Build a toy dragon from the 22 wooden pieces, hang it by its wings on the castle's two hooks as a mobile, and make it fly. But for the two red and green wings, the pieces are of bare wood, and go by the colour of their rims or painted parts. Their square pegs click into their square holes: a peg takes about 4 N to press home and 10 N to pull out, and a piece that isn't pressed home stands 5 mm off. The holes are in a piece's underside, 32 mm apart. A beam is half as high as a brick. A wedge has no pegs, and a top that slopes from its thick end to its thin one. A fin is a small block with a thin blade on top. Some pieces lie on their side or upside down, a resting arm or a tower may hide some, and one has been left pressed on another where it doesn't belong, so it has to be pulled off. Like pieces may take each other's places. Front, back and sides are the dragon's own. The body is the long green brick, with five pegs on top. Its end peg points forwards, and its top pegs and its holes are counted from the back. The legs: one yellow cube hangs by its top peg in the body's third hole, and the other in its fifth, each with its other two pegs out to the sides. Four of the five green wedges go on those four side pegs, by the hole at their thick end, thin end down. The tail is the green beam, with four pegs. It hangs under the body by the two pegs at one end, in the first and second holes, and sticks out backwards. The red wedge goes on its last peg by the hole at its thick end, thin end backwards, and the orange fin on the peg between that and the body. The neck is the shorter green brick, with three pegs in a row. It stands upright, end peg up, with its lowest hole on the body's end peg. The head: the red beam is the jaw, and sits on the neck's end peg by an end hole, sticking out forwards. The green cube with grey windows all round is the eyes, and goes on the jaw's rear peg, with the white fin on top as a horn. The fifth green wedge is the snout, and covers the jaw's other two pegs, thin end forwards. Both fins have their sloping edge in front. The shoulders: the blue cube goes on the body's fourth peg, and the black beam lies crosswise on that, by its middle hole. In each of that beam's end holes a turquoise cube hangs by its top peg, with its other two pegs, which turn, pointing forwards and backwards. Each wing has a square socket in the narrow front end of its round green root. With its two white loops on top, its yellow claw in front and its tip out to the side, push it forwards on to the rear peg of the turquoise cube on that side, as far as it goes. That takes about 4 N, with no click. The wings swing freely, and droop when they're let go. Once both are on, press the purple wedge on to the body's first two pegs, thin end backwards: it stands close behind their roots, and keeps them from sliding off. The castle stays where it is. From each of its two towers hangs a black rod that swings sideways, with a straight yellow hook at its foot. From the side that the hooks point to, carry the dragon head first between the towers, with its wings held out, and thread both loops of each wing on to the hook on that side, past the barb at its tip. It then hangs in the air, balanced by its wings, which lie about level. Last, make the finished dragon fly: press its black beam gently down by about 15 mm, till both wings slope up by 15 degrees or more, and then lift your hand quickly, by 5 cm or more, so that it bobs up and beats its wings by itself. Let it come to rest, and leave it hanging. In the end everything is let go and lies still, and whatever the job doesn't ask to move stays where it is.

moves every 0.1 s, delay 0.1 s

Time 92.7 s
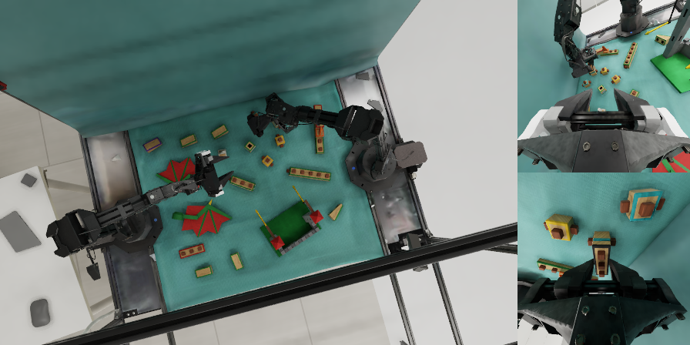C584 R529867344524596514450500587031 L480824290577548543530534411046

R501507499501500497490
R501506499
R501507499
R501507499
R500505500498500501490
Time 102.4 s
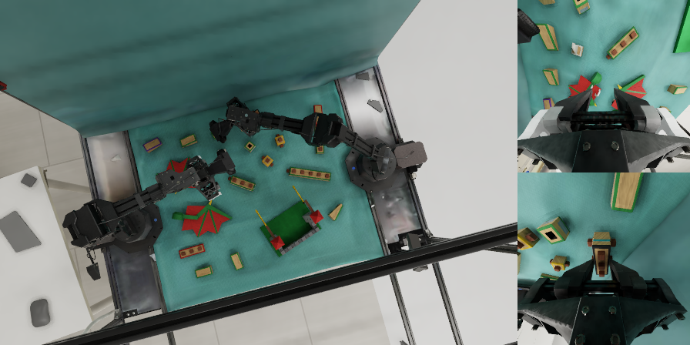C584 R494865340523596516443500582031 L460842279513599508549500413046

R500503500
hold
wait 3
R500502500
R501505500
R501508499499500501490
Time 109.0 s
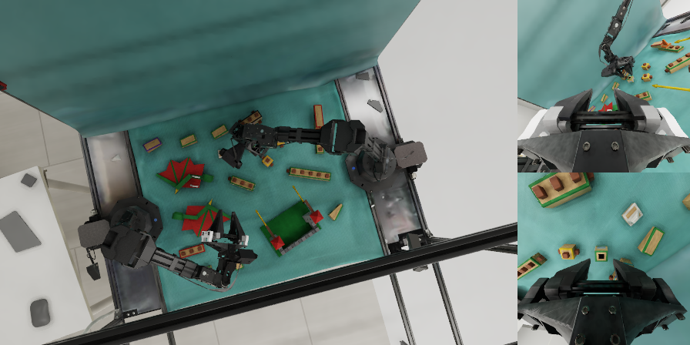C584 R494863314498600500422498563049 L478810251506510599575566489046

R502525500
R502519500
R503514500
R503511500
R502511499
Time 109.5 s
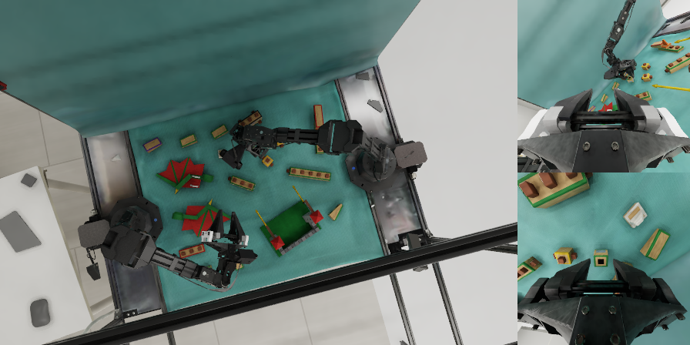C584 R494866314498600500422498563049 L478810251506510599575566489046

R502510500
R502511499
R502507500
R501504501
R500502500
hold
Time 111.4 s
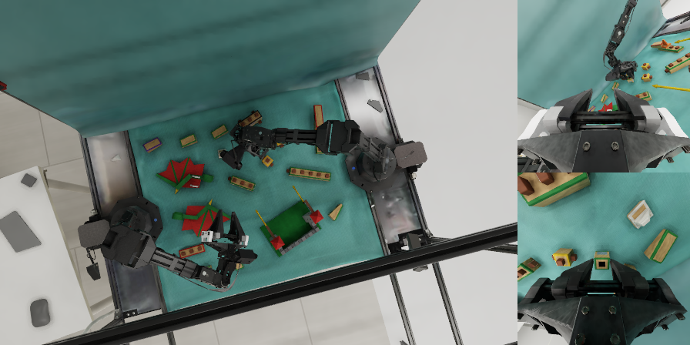C584 R494869314500600500422500563031 L478810251506510599575565489046

R499500500500500500470
R499500500500500500470
R500499501500500500470
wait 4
R500489499 L501500507
R500479499 L501501515
R498469484490505502490 L501502524
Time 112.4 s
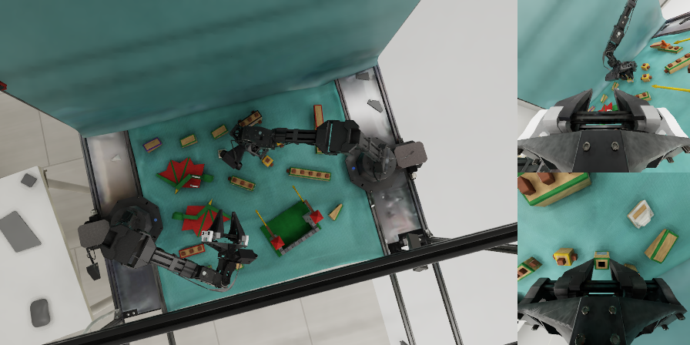C584 R495868314502600499422502562031 L479809252507510599575565488046

R495461469481510504490 L499504530
R490457454471514506490 L499504527
R488457447466517506490 L499504521
R485452448463518506490 L499504512
R482446451461518506490 L498503506
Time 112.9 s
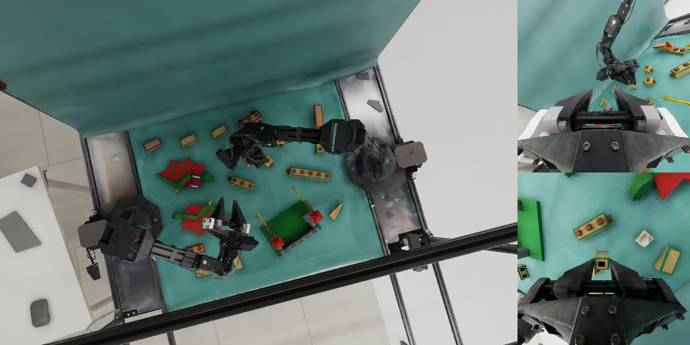C584 R491854293494591459433527570031 L479810261506510599575565488046

R480436456460518506490 L498502503
R479429461460517507490 L498502503
R480427470463515507490 L498503503
R481426477465514507490 L498503503
R485435485470511506490 L499502502
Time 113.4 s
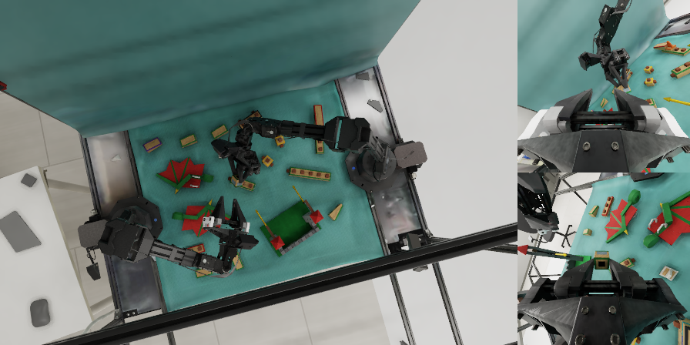C584 R482829275474554420445560558030 L479810262506510599575565489046

R488441492475509506490
R493455497482507504490
R496462500486506504490
R499475502492504503490
R501484503496502502490
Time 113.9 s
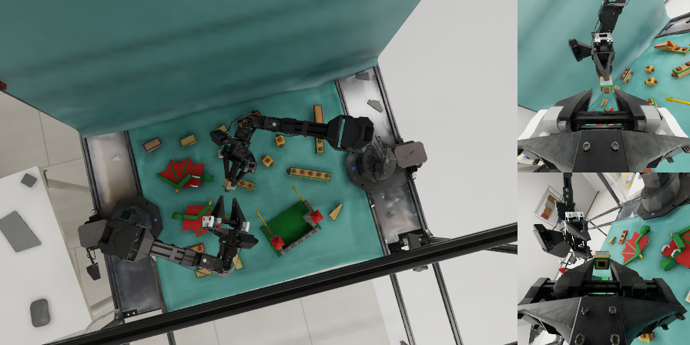C584 R478813272464531412446570546030 L479811262506510599575565489046

R502490503
R503492503
R503493504
R503493504
R502493503
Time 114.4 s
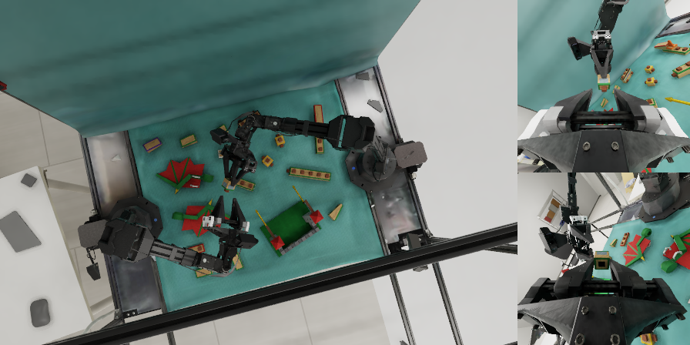C584 R478812273464530412446571546030 L479811262506510599575565489046

R501496501
hold
hold
hold
L500503509502499500500
L500505517503498499500
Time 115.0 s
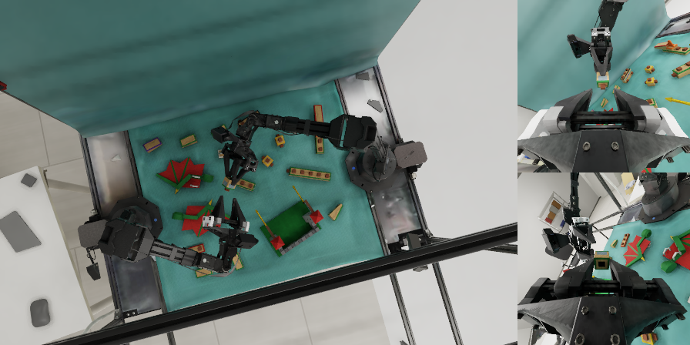C584 R479811273463529412446571546030 L479811262506509599575565489046

L500506515502498500500
L501504513
L501503512
L501502512
L501501511
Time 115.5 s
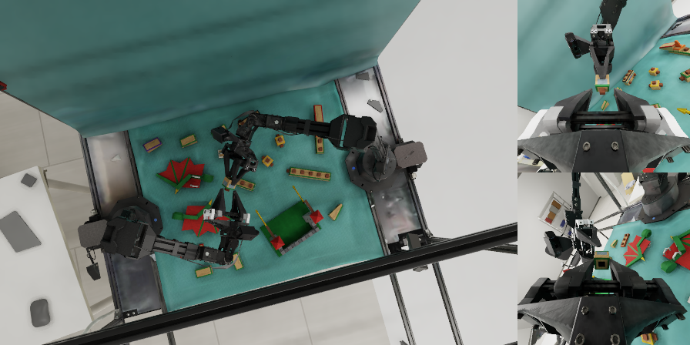C584 R479811273463529412446571546030 L479812269504507600575565492046

L501500509
L501500507
L500500508
L500500508
L501499507
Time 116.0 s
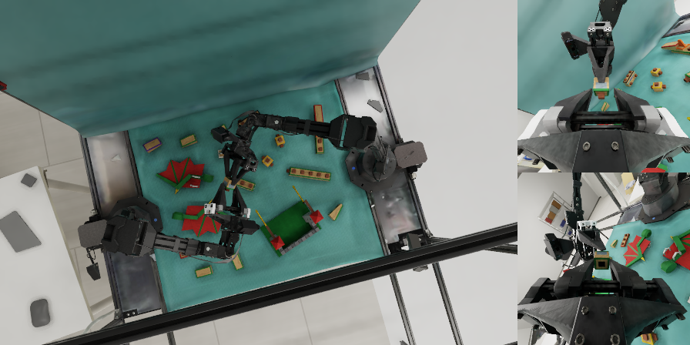C584 R479811273463529412446571546030 L479813273504507600575566492046

L500498505
L500498502
hold
L500498499
L500498499
L500498499
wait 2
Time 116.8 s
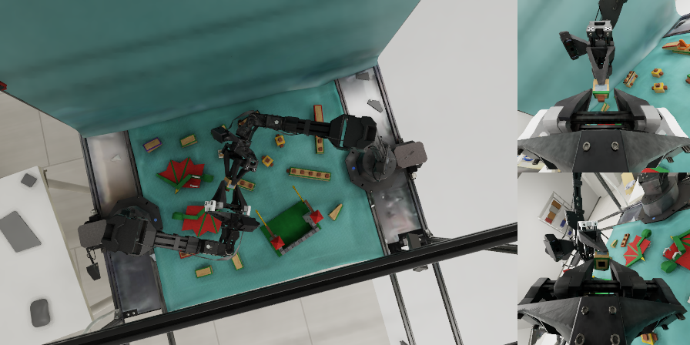C584 R479811273463529412446571546030 L479813274504507600575565492046

hold
hold
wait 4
L500499500500500500460
L500499500500500500460
L500500500500500500468
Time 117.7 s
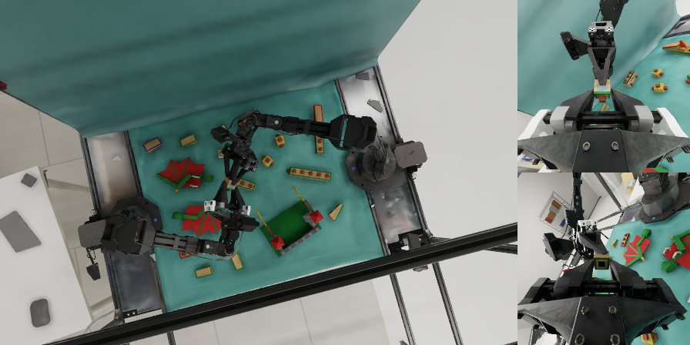C584 R479811273463529412446571546030 L479813274504507600576565492031

L501501500500500500470
L501501500500500500470
L501501500500501500470
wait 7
R500499500500500500520
R500499500500500500520
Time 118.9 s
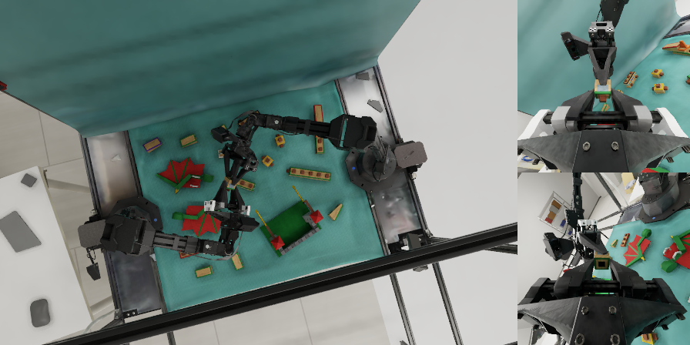C584 R479811273463529412446571546032 L479813274505507600576565492031

R500500500500500500517
L498499500
hold
hold
hold
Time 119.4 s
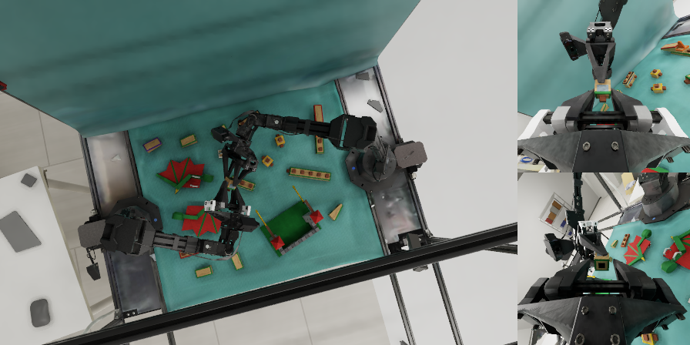C584 R479811273463529412446571546049 L479813274505507600576565491031

hold
hold
R504497509
R508494518
R518488533501499501500
R527484544503499502500
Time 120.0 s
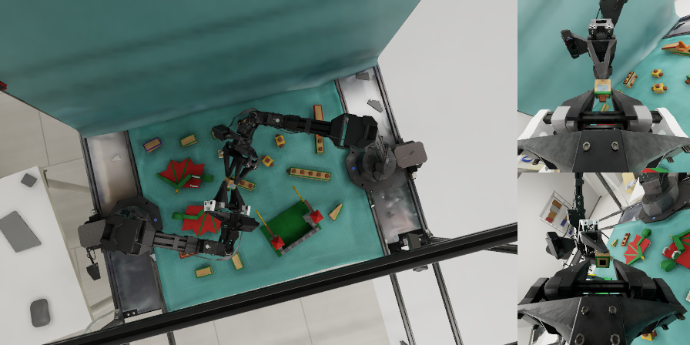C584 R481809277464529411445570545049 L479813274505507600576565492031

R547483538507495506500
R563484528511492509500
R573487515513488510500
R576491509513487509500
R577498505513487508500 L495508499496498504490
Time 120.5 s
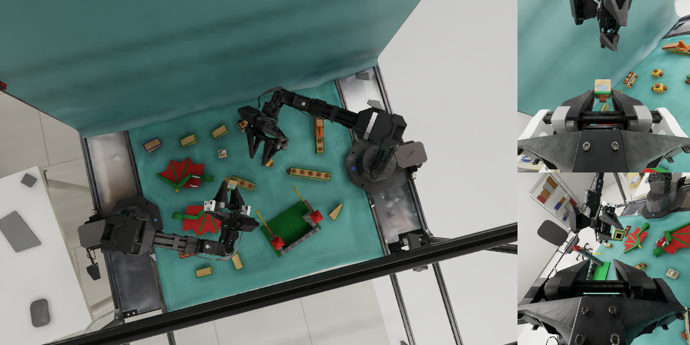C584 R508800289470539413430553548049 L479813274505507600576565492031

R577502505512488507500 L490515498492497508490
R577508501511488506500 L480529494485495514490
R576511498510488504500 L473539491479494518490
R575515496509487503500 L465547483472494521490
R575518494508487502500 L461551477469494522490
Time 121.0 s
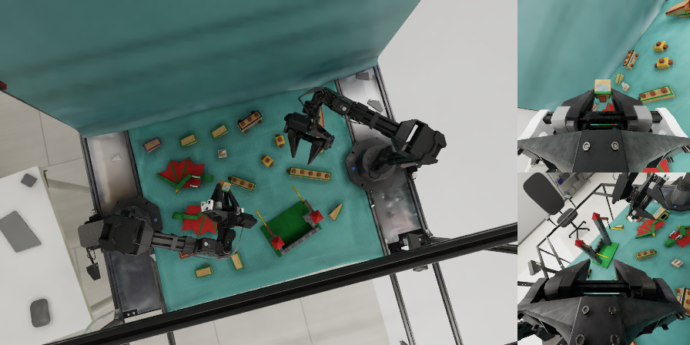C584 R542799288480553417415533542049 L470825271493531595560577479031

R574522491507487501500 L459551468466495522490
R573524488506487500500 L457550463465495522490
R559524485508480503500 L458545456463496520490
R545523483511473506500 L459542451463497519490
R529519483512467508500 L460537445461497516490
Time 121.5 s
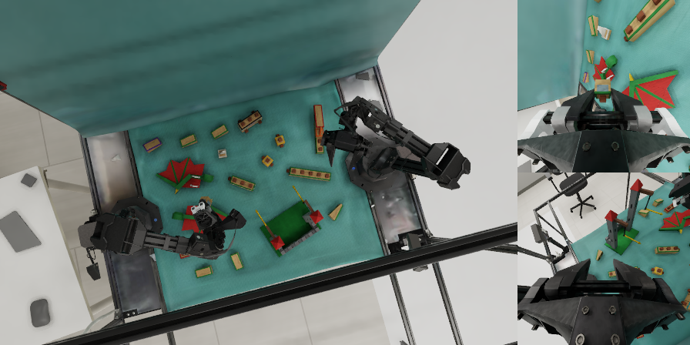C584 R571806282494566425404515522049 L451845254471569566536572440031

R520515484512465508500 L462532440461498514490
R513513487511465509500 L464525435460497512490
R508510490511465510500 L467520432460497511490
R505507491510464511500 L473513433461497508490
R505506492510464512500 L477508436463496505490
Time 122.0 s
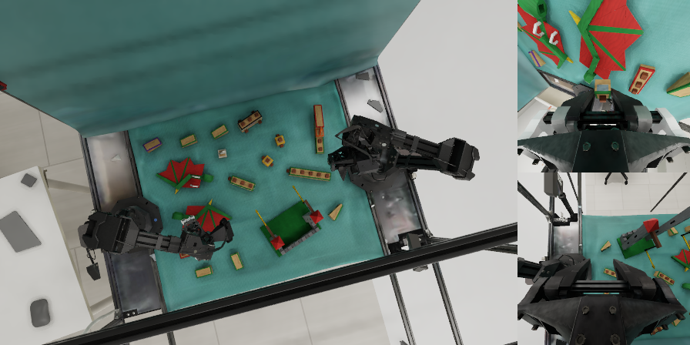C584 R579810275515580442405495469049 L437855227455588516527531409031

R503505492509464512500 L484509447470496503490
R502504492509465512500 L489512456476496502490
R501503491509465512500 L494516473486497501490
R500502491508464513500 L496519485493498501490
R498504490508464513500 L497514493497498502490
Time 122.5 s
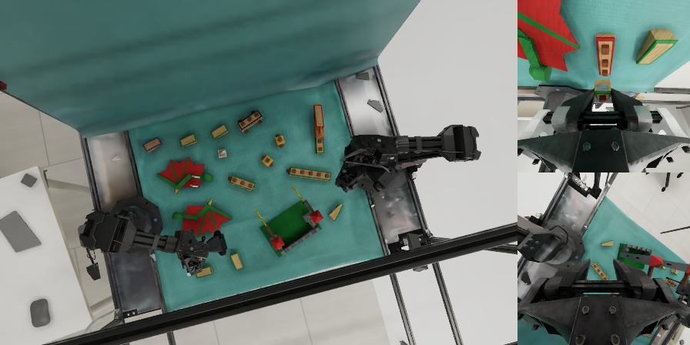C584 R583810271518591464440481422049 L432859211454588488529502404031

R496505489508464513500 L498509496
R488520483508464511500 L498505498
R480535478508464510500 L498504498
R476555472509465508500 L499504498
R478568470510466507500 L499504498
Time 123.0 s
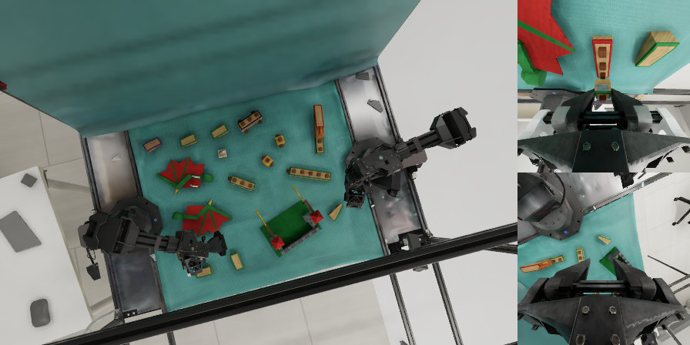C584 R578817264510597480496480402049 L432861211453587486530501405031

R484575470511465507500 L499502499
R491576471511463507500
R498570475510464506500
R504564479509466505500
R506556486508473504500
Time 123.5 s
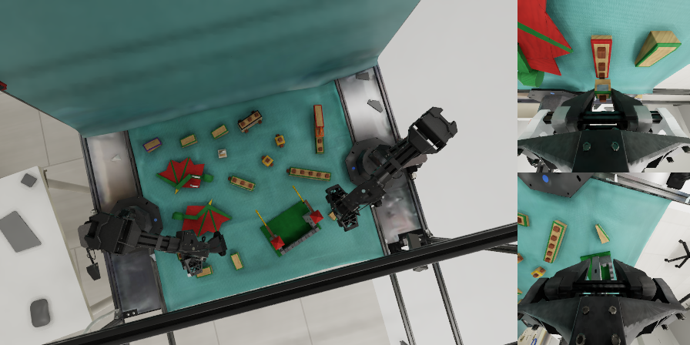C584 R573844250502600493549493413049 L432861210452587486530501405031

R508551491508477503500
R507542497507485501500
R506535501506490500500
R504525505505495499500
R504517507505497498500
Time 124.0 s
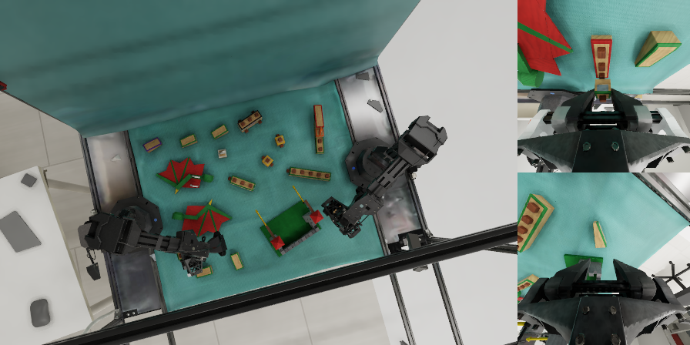C584 R574856246497600495566498425049 L432861210452587486530501405031

R504513507505498497500
R504513508506498497500
R504512508505498498500
R504512507505498498500
R503509505504499498500
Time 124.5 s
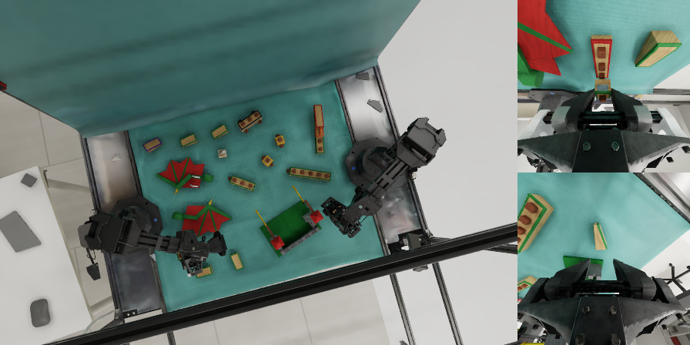C584 R575858247498600498566499425049 L432861210452587486530501405031

R502505503
R502503502
R501501501
hold
hold
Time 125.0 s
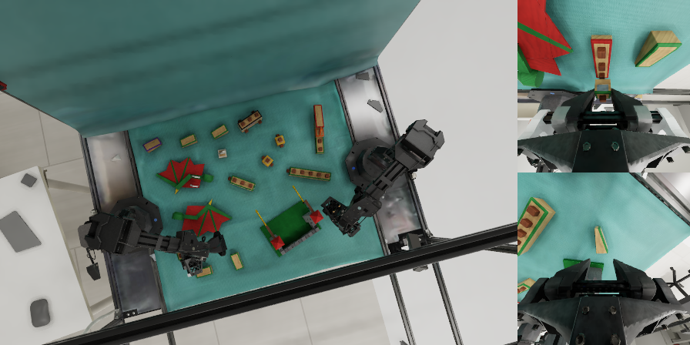C584 R575860247500600500567500426049 L432861210452587486530501405031

hold
L499504501
L497507502
L498507501
L499505500
L499503500
hold
